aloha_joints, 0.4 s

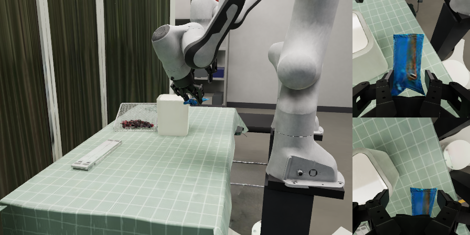R joints 50 -19 -21 -146 -8 126 96, 367 -50 250, -2 0 -100, -96 29 2, 76. L joints -9 -7 -3 -149 -49 126 86, 369 58 187, -18 -59 -79, -96 29 0, 48. Camera 59 1199 446, 31 -91 -27, -95 -32 0
[-0.152, -0.119, -0.047, -2.600, -0.859, 2.194, 1.497, 0.57, 0.864, -0.334, -0.363, -2.545, -0.135, 2.207, 1.681, 0.90]

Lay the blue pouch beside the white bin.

[-0.214, 0.075, -0.103, -2.629, -1.090, 2.387, 1.682, 0.47, 0.753, -0.521, -0.432, -2.632, -0.245, 2.135, 1.560, 0.90]
